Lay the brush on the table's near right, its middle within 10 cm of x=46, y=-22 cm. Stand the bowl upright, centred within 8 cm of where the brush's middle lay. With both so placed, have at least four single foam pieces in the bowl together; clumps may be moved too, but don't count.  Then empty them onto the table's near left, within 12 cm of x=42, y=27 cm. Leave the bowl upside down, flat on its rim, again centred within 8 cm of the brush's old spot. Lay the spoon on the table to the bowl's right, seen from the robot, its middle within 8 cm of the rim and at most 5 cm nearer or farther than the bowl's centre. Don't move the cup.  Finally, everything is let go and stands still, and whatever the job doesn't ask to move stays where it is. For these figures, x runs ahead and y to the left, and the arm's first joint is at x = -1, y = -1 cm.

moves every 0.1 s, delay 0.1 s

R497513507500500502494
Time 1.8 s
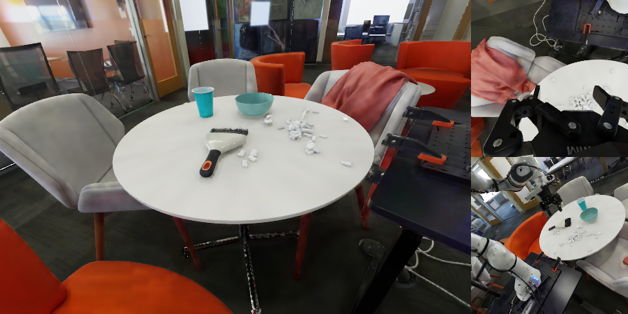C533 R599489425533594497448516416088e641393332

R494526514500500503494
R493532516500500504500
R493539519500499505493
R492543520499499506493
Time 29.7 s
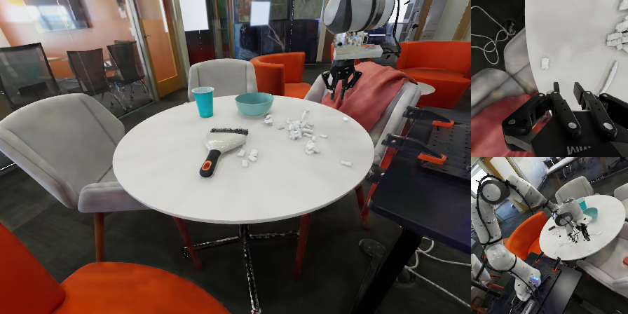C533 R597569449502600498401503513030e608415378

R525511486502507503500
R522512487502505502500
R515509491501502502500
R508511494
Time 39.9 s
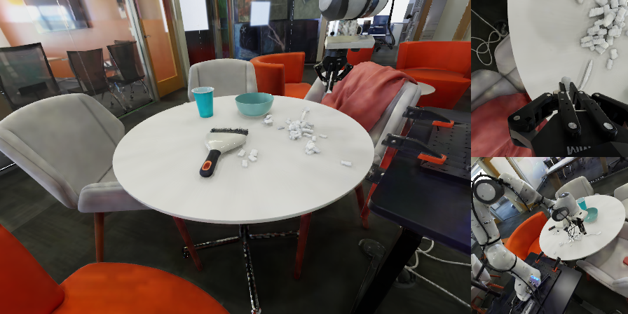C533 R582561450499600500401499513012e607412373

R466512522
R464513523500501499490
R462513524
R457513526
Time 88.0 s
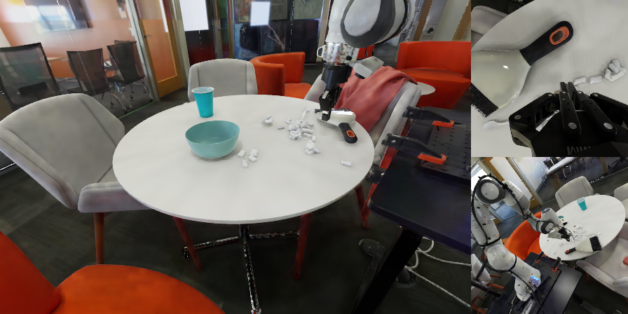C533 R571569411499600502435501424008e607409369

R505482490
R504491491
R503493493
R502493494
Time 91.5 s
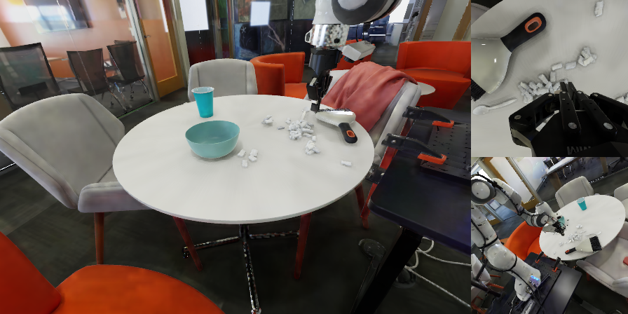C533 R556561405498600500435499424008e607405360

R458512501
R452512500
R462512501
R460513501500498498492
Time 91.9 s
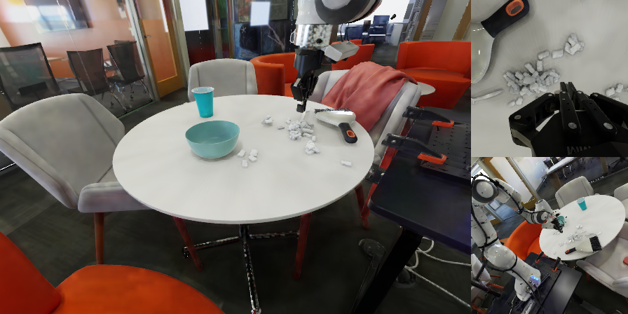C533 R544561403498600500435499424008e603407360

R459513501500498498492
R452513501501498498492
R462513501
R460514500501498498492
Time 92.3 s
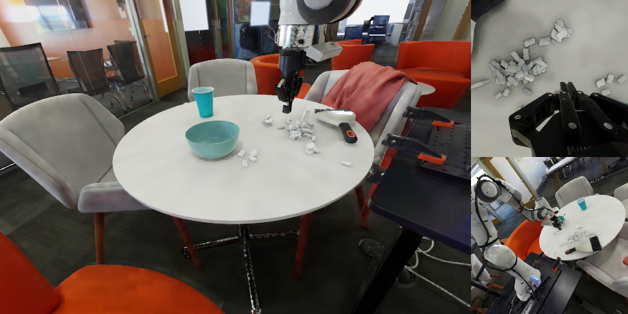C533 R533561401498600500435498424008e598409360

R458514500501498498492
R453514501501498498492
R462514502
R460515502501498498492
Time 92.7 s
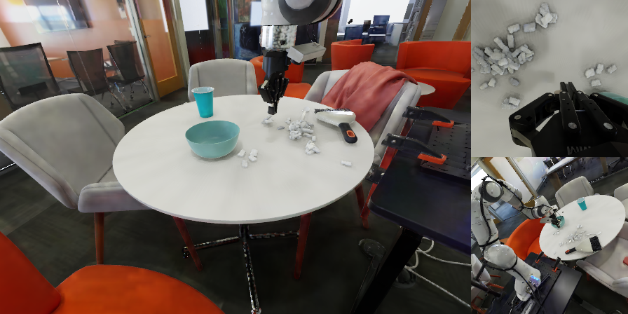C533 R522560400498600499436498423008e594412360

R458516501501498498492
R452516501501498498492
R462516501501498498492
R460517501501498498492
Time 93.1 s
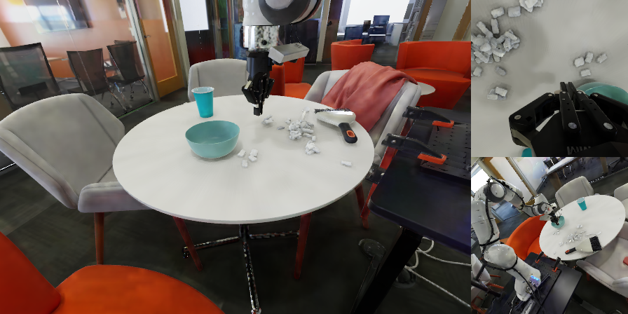C533 R511560398498600499437498423008e589416359

R458517501502498498492
R452517500502498498492
R461517501502498498492
R459518500502498498492
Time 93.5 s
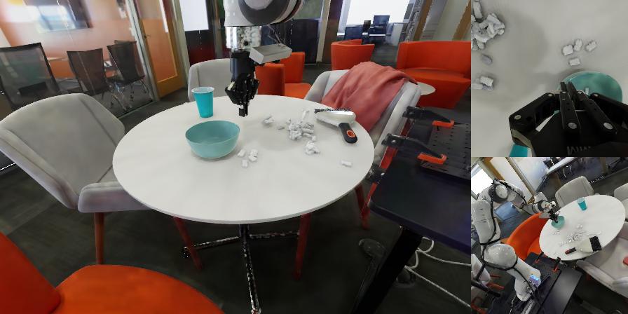C533 R500560396498600499437498422008e584420359

R457519501502498498492
R452518501502498498492
R461519502502498498492
R460525501502498498492
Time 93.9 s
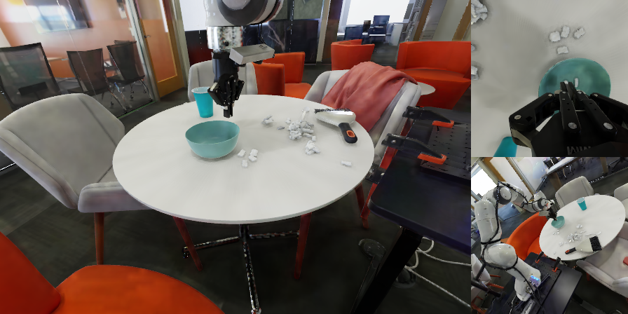C533 R488559395498600498438497422008e579426359

R459531501502498498492
R456534501502498498492
R460546502502498498492
R467557502503498498492
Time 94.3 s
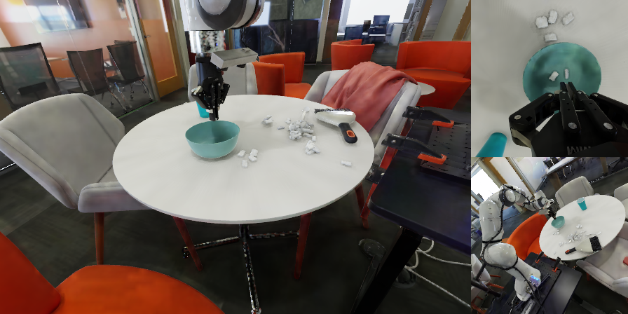C533 R478562393498600497438497421008e574433359

R476557504503498498492
R484561505503498498492
R489562506503499498492
R493549506503499499522
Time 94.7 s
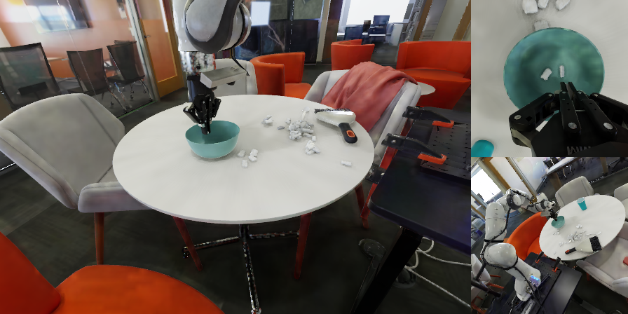C533 R473574393499600497438497421008e569443360

R494537506504498499522
R494526506504498500521
R495519505504498500512
R496518505504498500500
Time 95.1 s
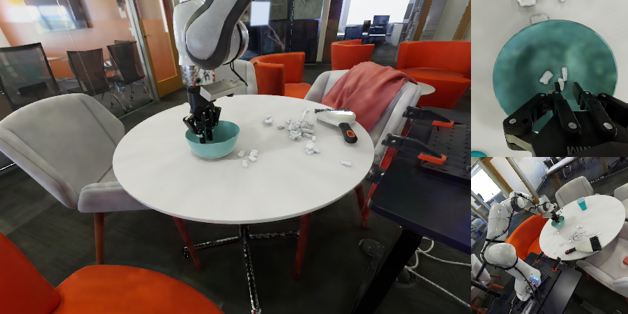C533 R473579393499600497438497421030e567448361

R498518504504498499500
R499519503504498499500
R499520503504498499500
R500520503504498499500
R500520503503498499500
R500520503503498499500
R500520503503498499500
R500504503503498499500
R500488503503498499500
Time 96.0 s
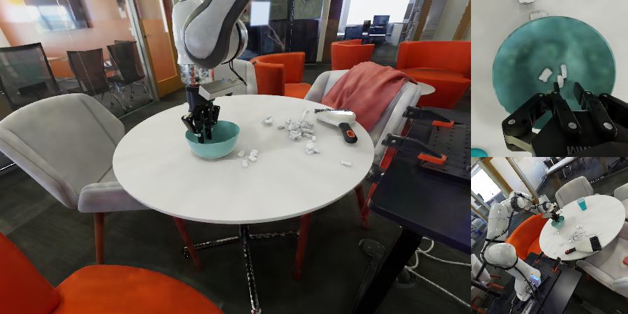C533 R472578394499600497439497421030e567448361

R509468500503499499500
R521451497503499499500
R539458492502499498500
R554470488502498497500
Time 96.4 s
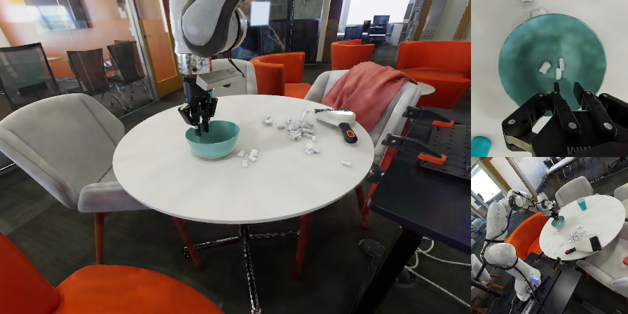C533 R471568394497600499439497421030e570442360

R564485486502498497500
R567497486502498498500
R567502487502498499500
R566504487502498499500
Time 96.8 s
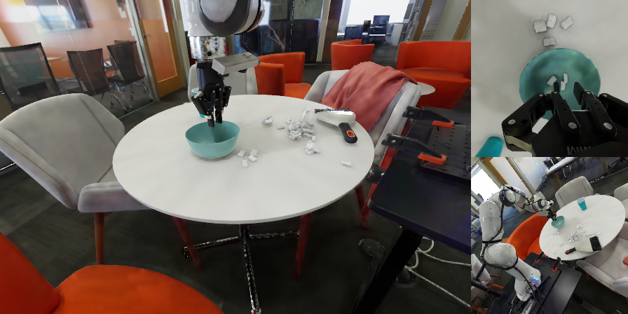C533 R486564390500600498439498421030e576429358

R550502491502498500500
R548500491502497500500
R548499491502497500500
R553500491502496501500
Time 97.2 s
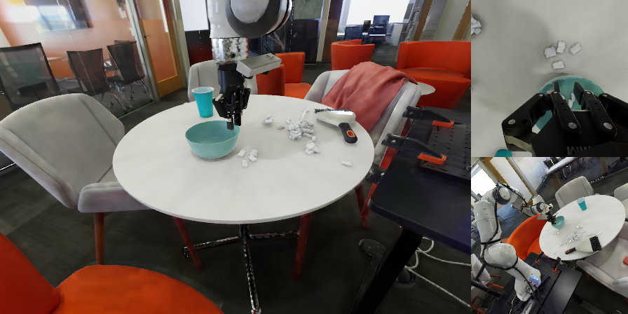C533 R499565387501600498439499421030e581422357

R543500494502496501500
R545499494502496501500
R547499493502496501500
R552499491502496501500
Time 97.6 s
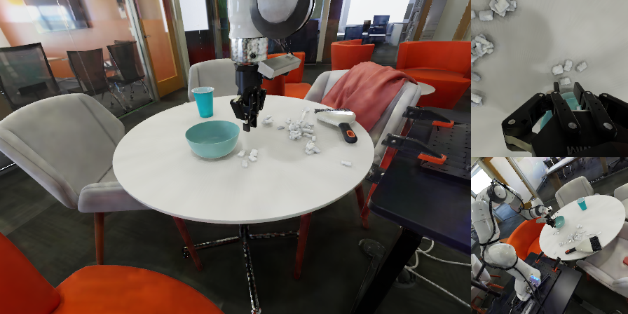C533 R510565384501600499439499421030e585417356

R541498494501496501500
R543498494501496501500
R544497493501496501500
R549498491502496501500
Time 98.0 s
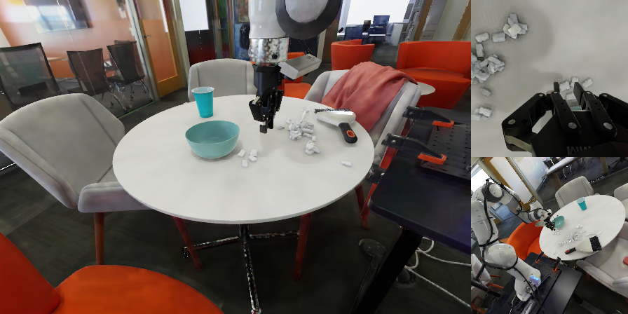C533 R521566382501600499439500420030e590413354

R539498493502496502500
R541497492502496502500
R543496493501496502500
R549497493501496501500
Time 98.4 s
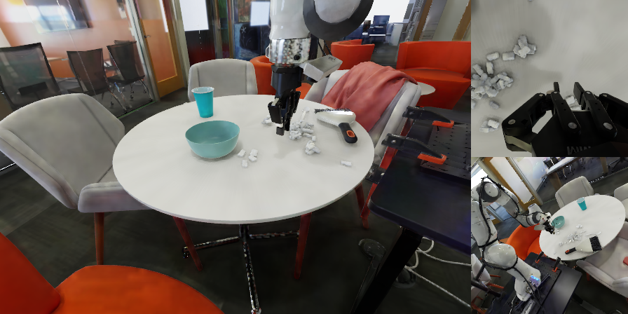C533 R533567378501600499440500420030e594409353

R538496495501496501500
R539496494501496502500
R541496492502496502500
R547496491502496502500
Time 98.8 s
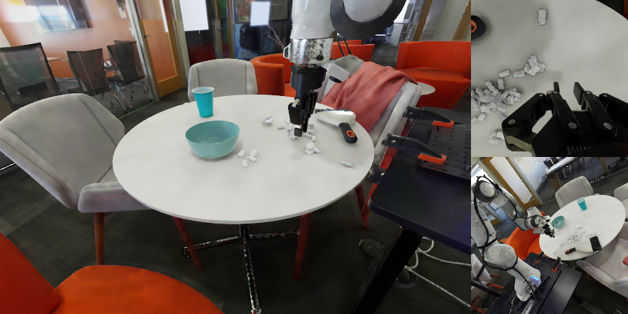C533 R544567376501600499440500420030e598406352

R537496493502496502500
R538495494502496502500
R540495495501496502500
R546496494501496502500
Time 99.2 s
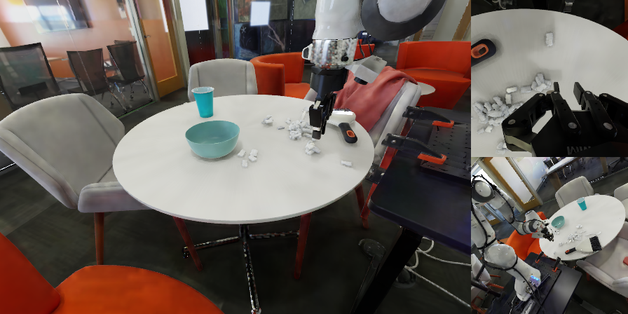C533 R555568373502600499441500419030e602404352

R536496497501496502500
R533503495502496502500
R528509495502496502500
R527514495502496502500
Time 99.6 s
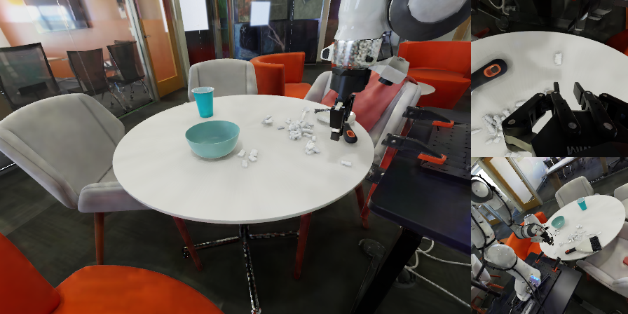C533 R566569371501600499441500419030e604403352

R525516496501496502500
R517514498501496502500
R510516501501496501500
R505516503501496501500
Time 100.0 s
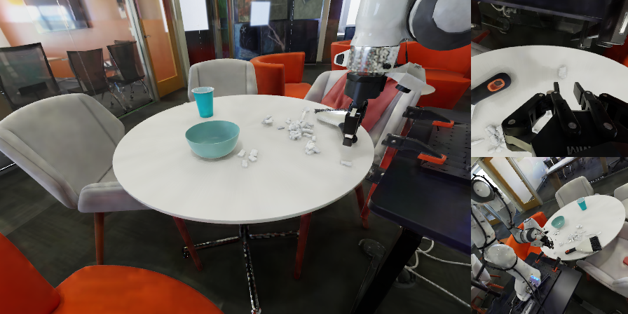C533 R572572369501600499442499419030e602405354

R503516504501496501500
R501516504501496501500
R500516505501497501500
R499515506502497501500
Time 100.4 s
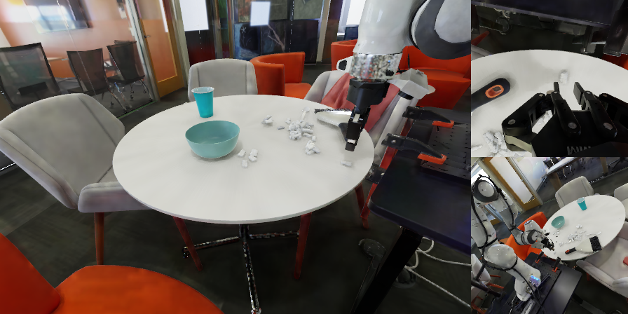C533 R573575368501600498442499419030e598407356

R499515506502497501500
R499514506502497501500
R498511505502497501500
R498508506501497501500
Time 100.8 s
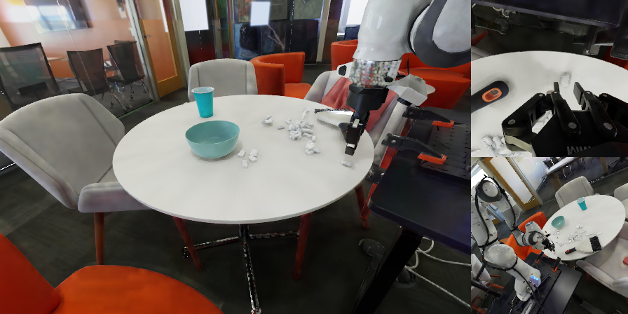C533 R574578368501600499442499418030e596410358

R498506506502497501500
R498504506502497501500
R498503506502497501500
R498503506501497501500
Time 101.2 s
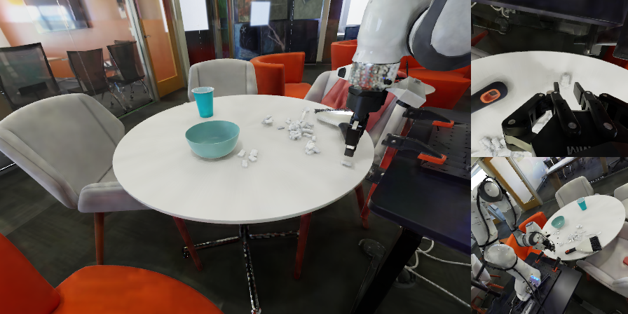C533 R573579368500600499442499418030e594411358

R498503506501497501500
R498503506501497501500
R499503506501497501500
R499503505501497501500
R500503505501497501500
R500503505
R500503505
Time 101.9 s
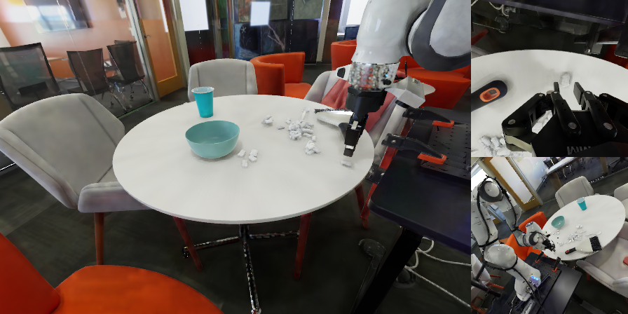C533 R573579369500600499443499418030e594411358

R500503505
R499502505
R500502504
R500502502
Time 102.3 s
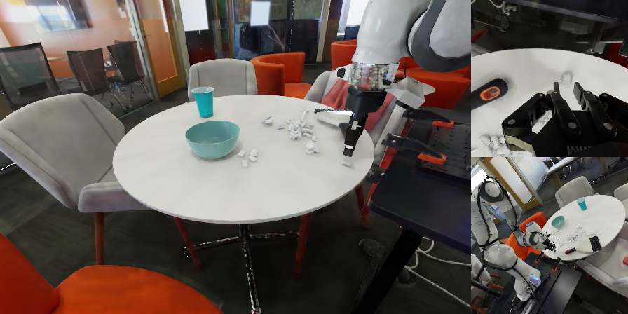C533 R573579369500600499444499417030e594411359

hold
hold
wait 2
R499503500
R499505498
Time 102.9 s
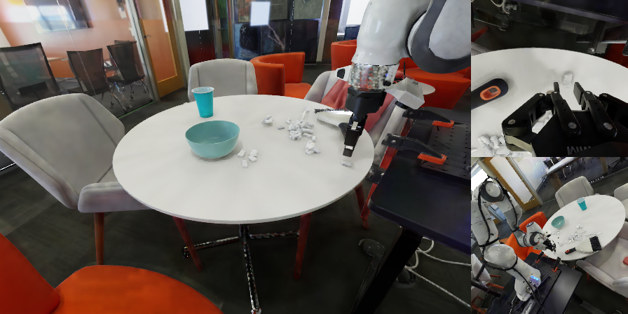C533 R573580370500600500444499417030e593412359

R499508497
R499509496
R499510495
R498511494
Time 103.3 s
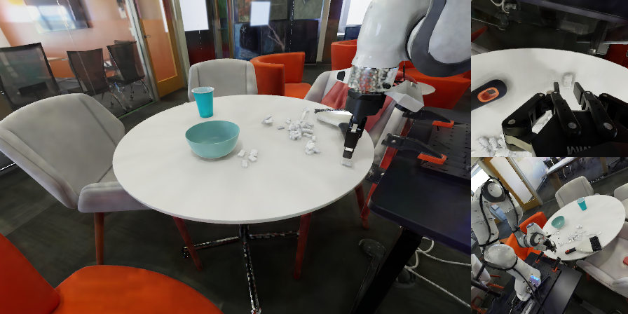C533 R573582369499600499445499417030e591414360

R498511495
R498511497
R499511498
R499510499
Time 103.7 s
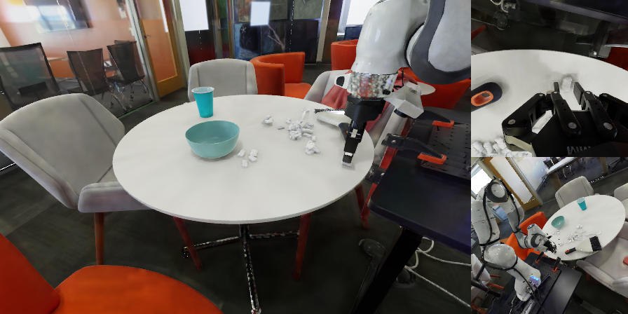C533 R573585368499600499446499416030e589417361

R499509499
R499507499
R499506499
R499506499
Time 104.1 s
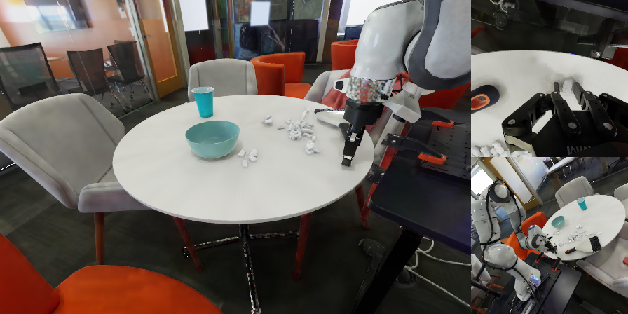C533 R573587368499600499446499416030e587419362

R499506499
R499506499
R499506499
R500500500500500500500
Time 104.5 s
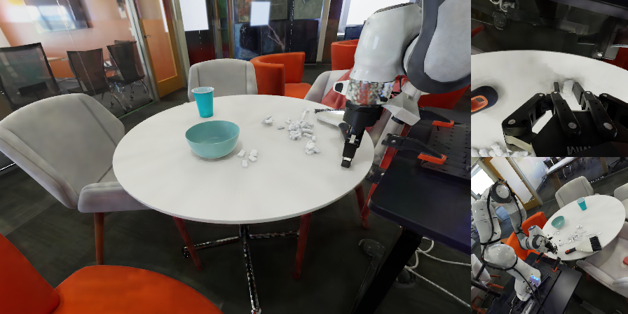C533 R573588368499600499446499416030e586420363

hold
R500499500
R500498500
R501497499
R501496499
R501496499
R501496499500500500470
R501496499500500500470
R501496499500500500473
R500497497500500500483
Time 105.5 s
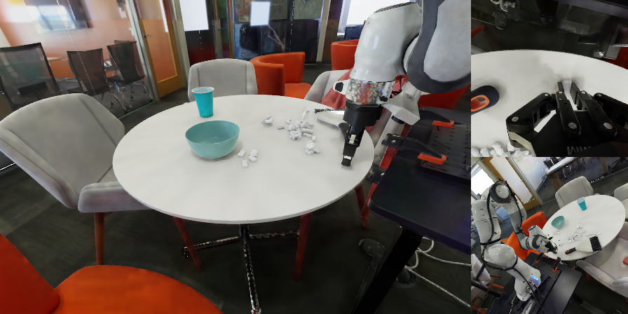C533 R573587369499600499446499416012e586420363

R500497497500500500488
R500497498500500500488
R501497498500500500488
R501497497
R501497497
R500497498
R500497498
R500479498
R500461498
R501447497
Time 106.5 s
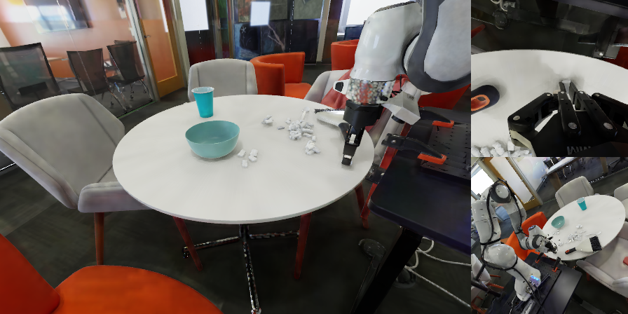C533 R573586369499600500446499416012e589417361

R502438497
R503449496
R505464496
R507480496
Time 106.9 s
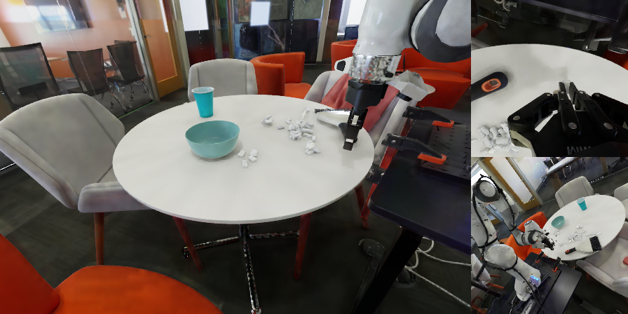C533 R572573369498600500447499415012e599407355

R506490495
R505496496
R503497497
R502497498
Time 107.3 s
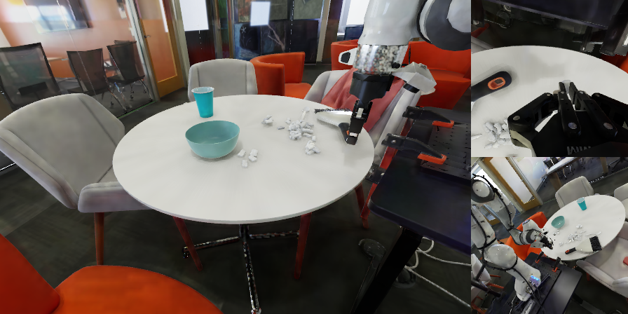C533 R573571369498600500446499416012e603404353

R502497498
R502497497
R502497497
R501497498
R501497499
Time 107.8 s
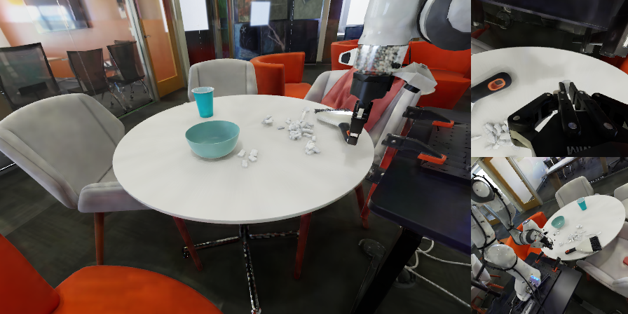C533 R573571368499600500446499416012e603404353

R501496499
R500496499
R500496498
R500497498
R500497498
R501497499
R501497499
R501497499
R500497499
R500497498
R500497499
R500497499
R500497499
R486496503499495500490
R472495507499489500490
R459495513500484500490
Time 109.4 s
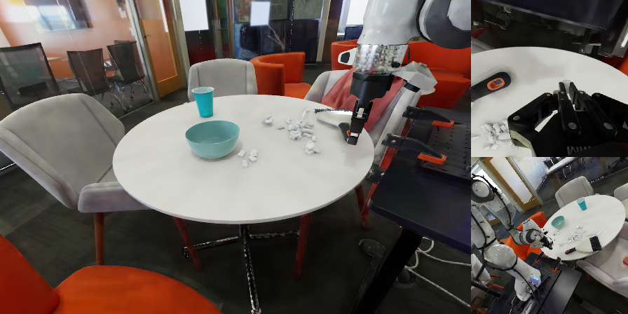C533 R571570368499600499450498414012e604404353

R452495518501481500490
R455498517501482500490
R455500515500482499490
R455502515499481499490
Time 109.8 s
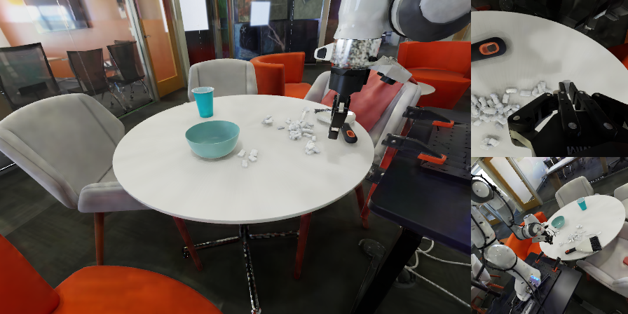C533 R558567373498600500465500406012e604404354

R458505513499482499490
R455507514499482499490
R453509513499481499490
R456510511498482499490
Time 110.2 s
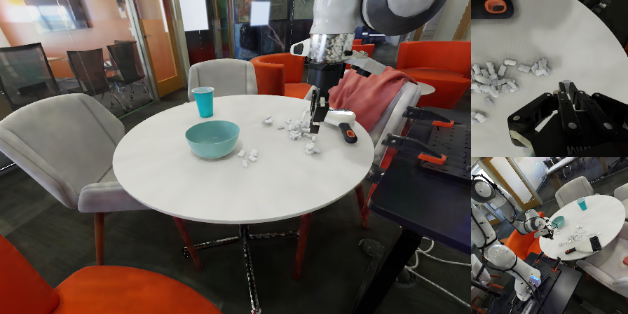C533 R547565377499600501483501401012e603405356

R453510511498482500490
R452510512498481500490
R455510511498482500490
R453511511498481499490
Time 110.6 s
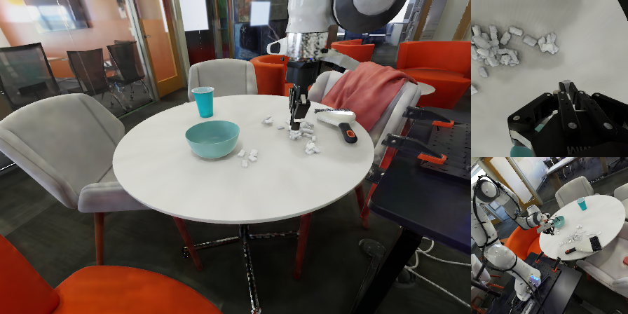C533 R535564381499600501501501400012e600408359

R451511511498481499490
R453512509498482499490
R451512509498482500490
R450512509497481500490
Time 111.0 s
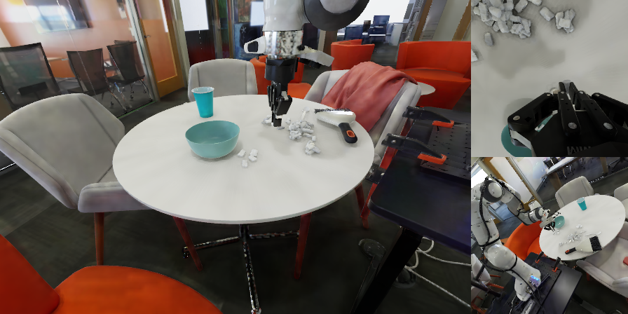C533 R523563385500600502519502402012e597411362

R453513508497482500490
R451513510497482500490
R449514510498481500490
R452514508498482500490
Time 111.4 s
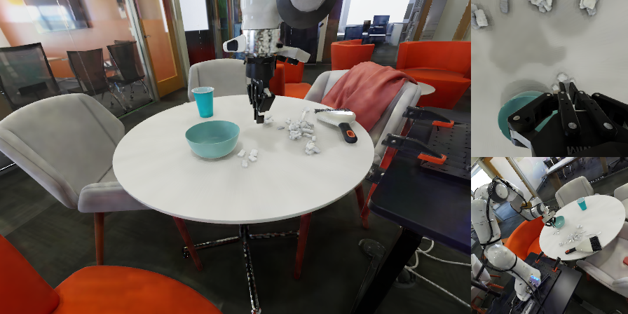C533 R511561389500600502536502407012e593416366

R450515508497481500490
R449515508497481500490
R452516507497482500490
R450517507497482500490
